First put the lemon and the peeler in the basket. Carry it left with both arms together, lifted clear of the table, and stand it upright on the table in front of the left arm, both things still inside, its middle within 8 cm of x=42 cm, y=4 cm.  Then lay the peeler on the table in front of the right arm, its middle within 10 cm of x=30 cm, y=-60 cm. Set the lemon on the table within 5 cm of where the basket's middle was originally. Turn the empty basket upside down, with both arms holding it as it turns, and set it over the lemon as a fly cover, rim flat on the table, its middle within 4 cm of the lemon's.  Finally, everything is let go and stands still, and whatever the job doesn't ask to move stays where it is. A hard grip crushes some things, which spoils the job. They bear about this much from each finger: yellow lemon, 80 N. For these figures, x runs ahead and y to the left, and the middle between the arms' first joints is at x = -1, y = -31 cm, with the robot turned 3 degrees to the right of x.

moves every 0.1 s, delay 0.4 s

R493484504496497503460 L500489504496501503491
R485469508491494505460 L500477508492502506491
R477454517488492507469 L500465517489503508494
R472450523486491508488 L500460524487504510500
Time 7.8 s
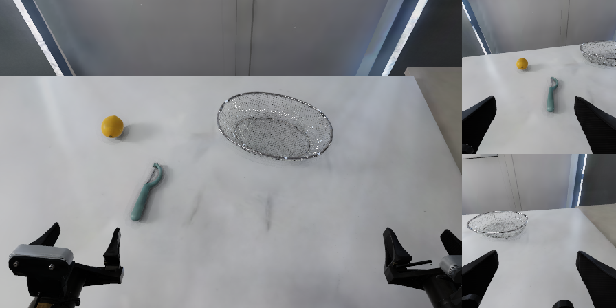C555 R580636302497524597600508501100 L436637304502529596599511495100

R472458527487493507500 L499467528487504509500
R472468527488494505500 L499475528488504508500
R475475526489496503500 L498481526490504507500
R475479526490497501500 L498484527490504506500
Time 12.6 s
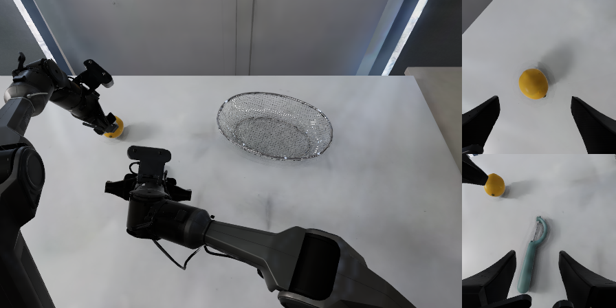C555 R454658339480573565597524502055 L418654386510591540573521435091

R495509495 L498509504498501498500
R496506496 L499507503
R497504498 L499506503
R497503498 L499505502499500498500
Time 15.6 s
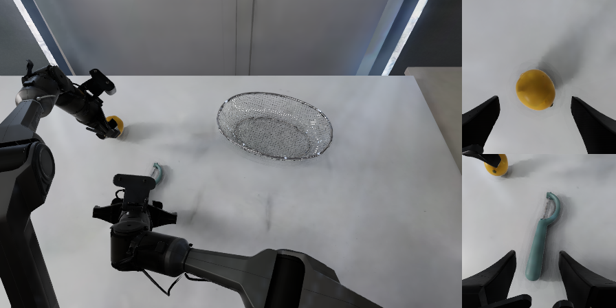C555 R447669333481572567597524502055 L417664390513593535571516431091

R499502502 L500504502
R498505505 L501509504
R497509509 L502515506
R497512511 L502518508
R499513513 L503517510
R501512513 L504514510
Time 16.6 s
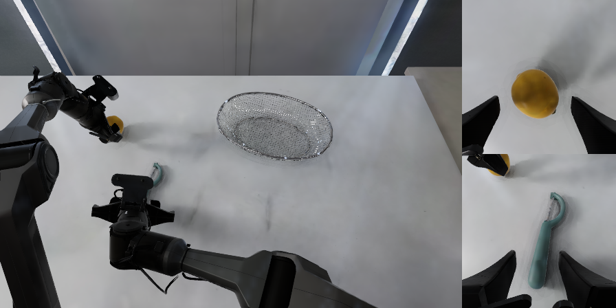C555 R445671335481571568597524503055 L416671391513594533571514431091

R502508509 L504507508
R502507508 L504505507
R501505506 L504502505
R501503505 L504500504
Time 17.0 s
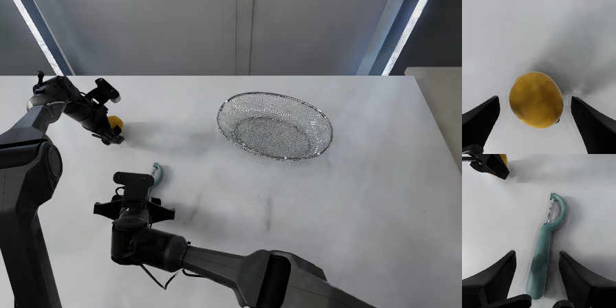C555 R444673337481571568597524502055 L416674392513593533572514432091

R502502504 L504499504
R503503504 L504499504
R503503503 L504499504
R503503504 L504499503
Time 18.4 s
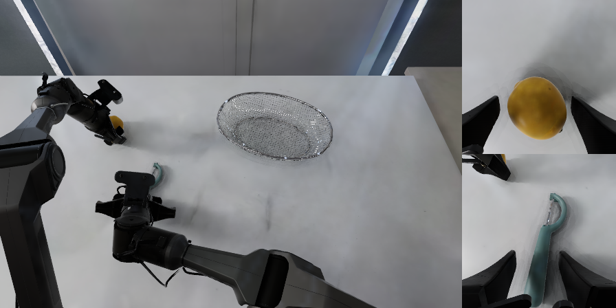C555 R444675339481571568597524502055 L417676393513593534571515432091

R503503504 L502499502
R503503504 L502499502
R503503503 L502499502
R502503503 L502499502
R501502502 L501500501
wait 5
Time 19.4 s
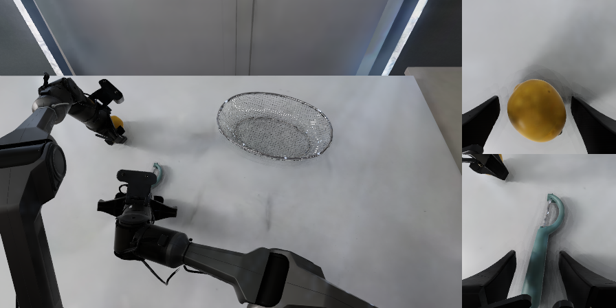C555 R445675339482571568597523501055 L417676394513593534571515431091

hold
hold
hold
R499500500500499500492 L501500500499501500492
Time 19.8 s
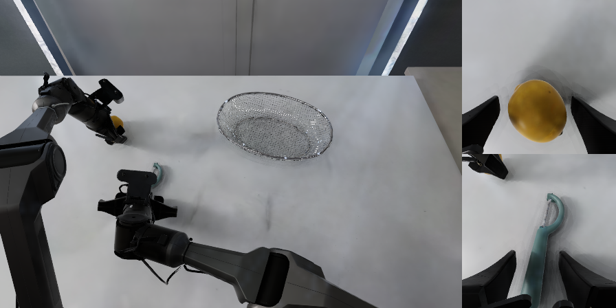C555 R445675339482571568597523501054 L417676394513593535571516432091

R499500500500499500492 L500500500499500500492
R499500500500499500485 L500500500500500500485
R500500499500500500485 L501500499499501500485
R500500499500500500485 L501501499499501500485
R500500500500500500485 L501500499499500500485
R500500499500500500485 L501501499499500500485
R500500499500500500486 L500501499499500500485
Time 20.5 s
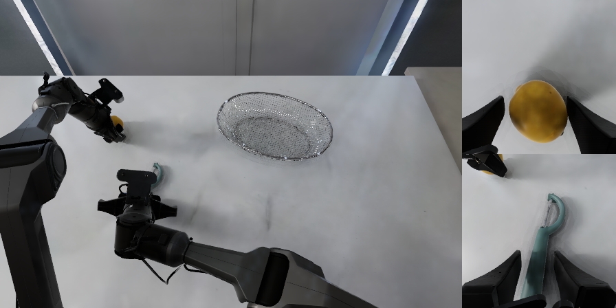C555 R445675339481571568597523502038 L417675394513593535571516432075

R500500500500500500488 L500501499499501500485
R500500499500500500488 L500501499499501500485
R500500499500500500492 L500500499499501500485
R500500500500500500492 L500501499499500500492
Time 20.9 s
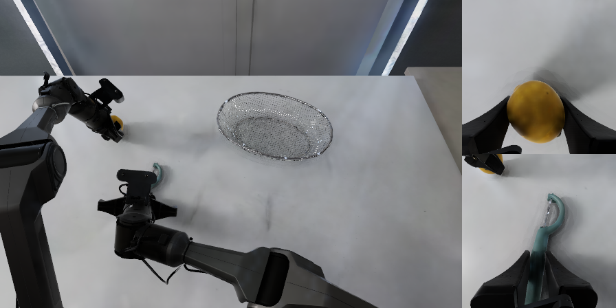C555 R445675339481571568597523502019 L417675394513593535571516431057

R500500499500500500492 L500501499499500500492
R500485499500498500490 L501501499499500500492
R501470499500496500490
R501468500500496501490
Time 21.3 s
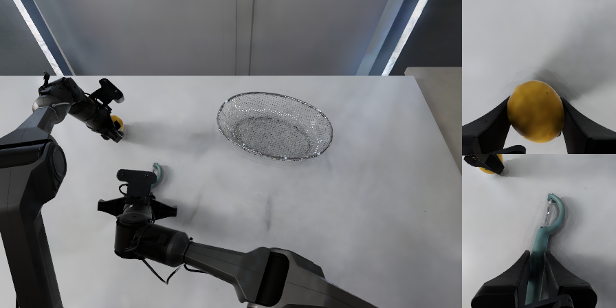C555 R445675339481571568597523502019 L417675394513593535571516431055

R500459501500492500490
R500455501499487499490
R501457499498485497490
R506456502498484496490
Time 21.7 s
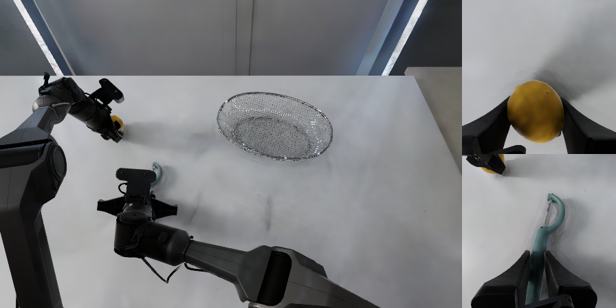C555 R445672339481572567597522504019 L417675394513593535571516431055

R512456505499484495490
R514462505499485495490
R522469510499485494490
R529475513498485492490
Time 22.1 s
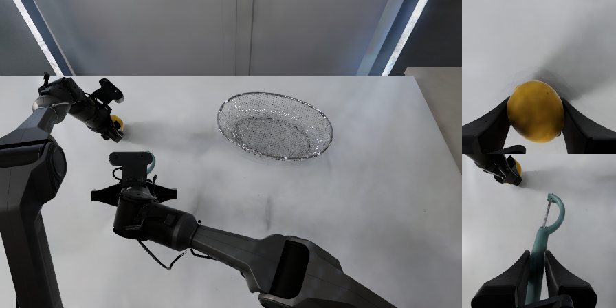C555 R446660340474574562597521516019 L417675394513593535571516431055

R530481513498487492490
R533487515497487493490 L502487499
R535492515497486493490 L505474499
R534495514497486493490 L506468499
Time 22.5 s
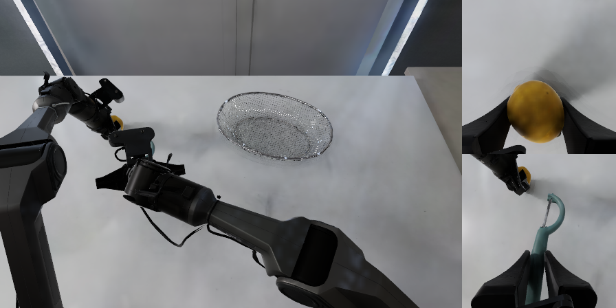C555 R451649342469578555594515531019 L417675394513593535571516431055

R534496515498486495490 L517463501503498500490
R534495515498486496490 L526462503505497500490
R533495515498486497490 L532464502505497499490
R534494516499486498490 L538472500505497499490
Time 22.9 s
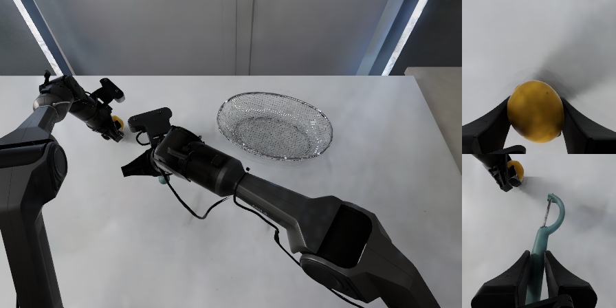C555 R463646348469583547589508544019 L419674393513594531571513431055

R534494516500486499490 L539479499504497499490
R534494516500487500490 L539482500504496499490
R534495516501487501490 L539483502505496499490
R534495516502488502490 L540482503506496499490
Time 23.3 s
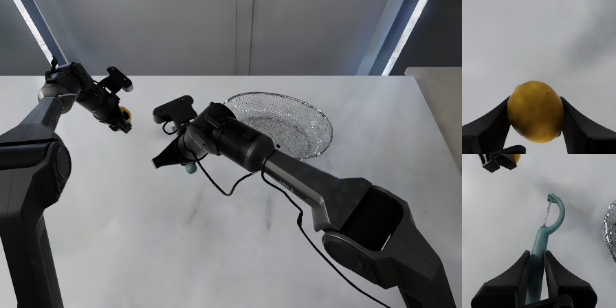C555 R475647353468587539582505557019 L427665393513593533572514432055

R533495516502488502490 L539481503506496499490
R533494516503489503490 L539481503506496499490
R534494516504489504490 L539481503506496499490
R534494516505490504490 L539482503506495499490
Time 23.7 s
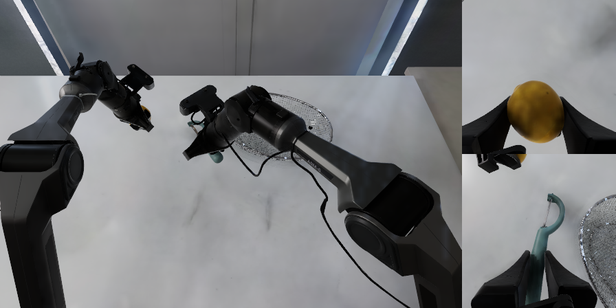C555 R488647359464588532573504568019 L442662391513593533574513434055

R534494517506491504490 L540481503506495498490
R534494517507491505490 L541480504507496498490
R533494517507492505490 L540478505507496498490
R534494518508493505490 L541477506508496498490
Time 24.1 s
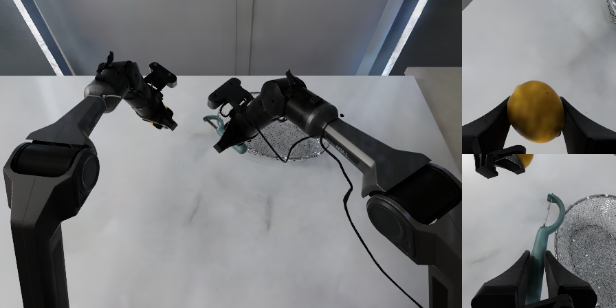C555 R500647365459586529563505577019 L456660390512593535576514437055

R534494518509494505490 L541477506507496497490
R534493517510494504490 L540480504506496498490
R533494517510495504490 L540483502505496498490
R532494516510496504490 L541485501504496498490
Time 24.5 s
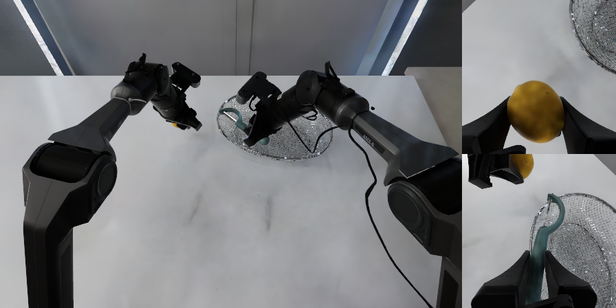C555 R513648371452583529555502583019 L470658388511592537579514440055

R531495516510497504490 L540485501504497498490
R524496513508498503490 L536486502504497498490
R518497510507498502490 L531487503504497498490
R517504509506498502490 L529492503504497498490
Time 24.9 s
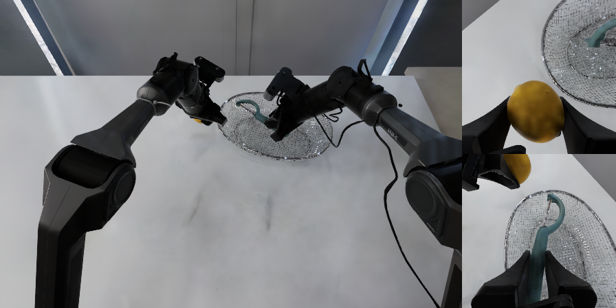C555 R525648377447578533550496587019 L484653388511590541581516444055

R519511511505498501490 L530496503504497498490
R517515510504498501490 L525499504503498499490
R513516508 L519500505503498499490
R508515505502499501490 L514501505503499499490
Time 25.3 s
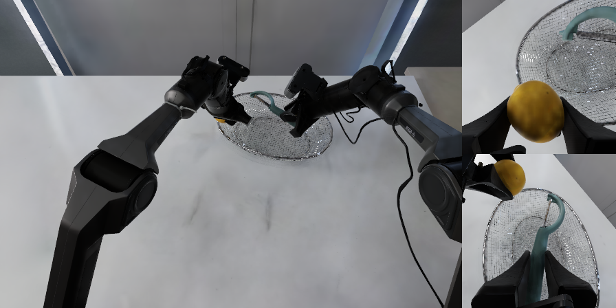C555 R533647382444573539547489588019 L497652387511590543582516446055

R505515504 L512502506504499498490
R504522504498500501490 L511509507504499498490
R504529505496501501490 L512516509504499498490
R501531504495501501490 L509519511504499498490
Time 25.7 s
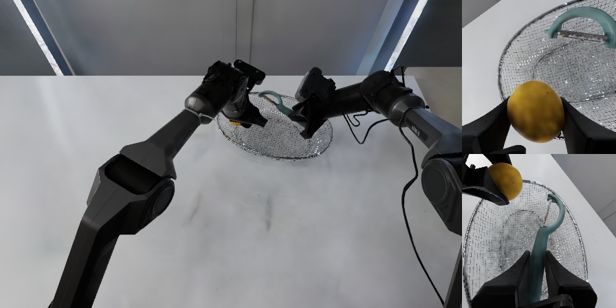C555 R539651385443571541544485588019 L505655387510589544584516448055

R498526504496501501490 L506519510504500499490
R497518504497501501490 L505514510504500498490
R496513504498501501490 L503509509505501498490
R496510503498500501490 L503506509505501498490
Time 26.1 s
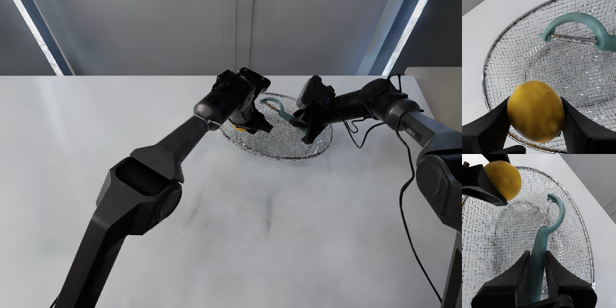C555 R541659387443572539544486589019 L508661387510590543584516449055

R495508502 L502503509504500498490
R495507501 L502501508504500498490
R495507500498500501490 L502500508504500498490
R494506500 L503499509504501498490
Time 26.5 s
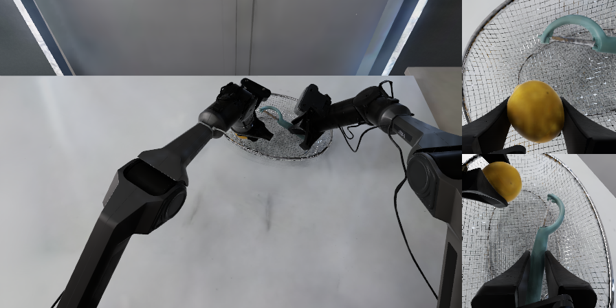C555 R541667387443574537544489589019 L509669388509590543585516449055

R494506501 L503500508504501498490
R494504500 L502499508504501499490
R494502499 L502499507504500499490
R494499499 L501499506503500499490
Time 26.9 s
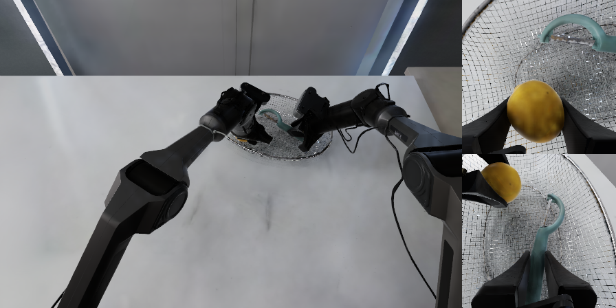C555 R541670388443574535544491589019 L509672388509589544585516449055

R494498499 L501499505
R494498499 L501498505
R494498499 L500499505
R494498499 L500499505
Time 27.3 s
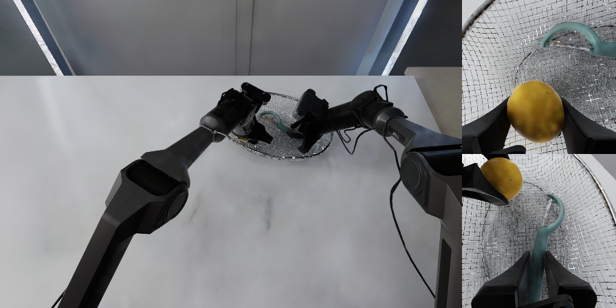C555 R541671388443575535544491590019 L509672389510589545585516449055

R495499499 L501498505
R496499500 L501498505
R498499500 L500499505
L500499505
L500498505
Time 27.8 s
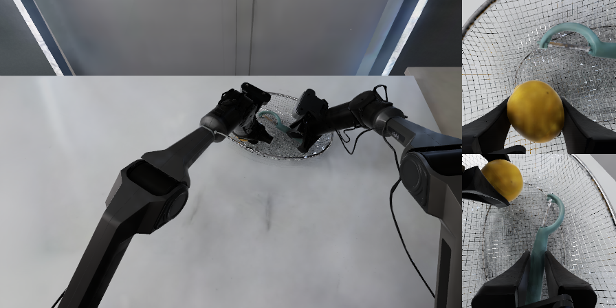C555 R540671388443574535544492589019 L509672389510589545585516449055

L501498505
L501499505
R505485497500500500528 L500485501502501499526
R510470494500500499528 L498471497502501499526
R513465492502498491519 L497463495500496495518
R514468491504496484500 L497459494497492490500
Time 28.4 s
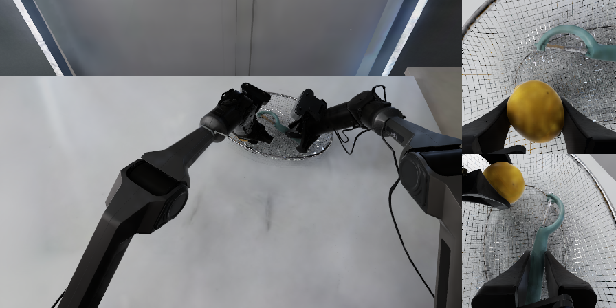C555 R540671388442574535544492590019 L509672389510589545585516449055

R514476490506495479500 L497466495495490489500
R511480489506494477500 L497473496495490489500
R508482487506494476500 L494477498495490490500
R509484487507495476500 L492478500496491490500
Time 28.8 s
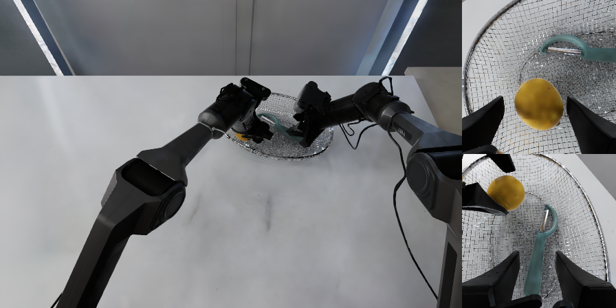C555 R542663387445576536543488590045 L509666388510589545586515451080

R509487486507495477500 L492478501496491490500
R509489486507495478500 L491477502497491489500
R508491486506496479500 L490478503497491490500
R508492485506496480500 L489479503497491490500
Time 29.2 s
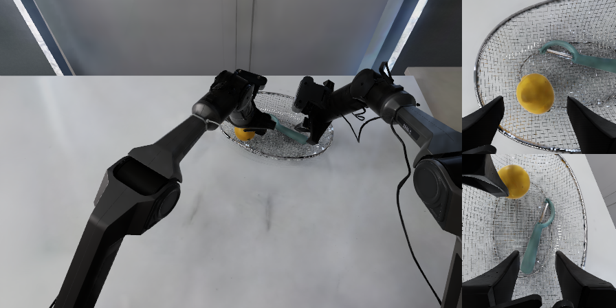C555 R545656384462584538531473591045 L509660385514591540591504459080

R507493484507496480500 L487482503496491490500
R507494484507496480500 L486484504496491490500
R506496484507496480500 L484486506496491490500
R505497484507496481500 L484488506496491490500
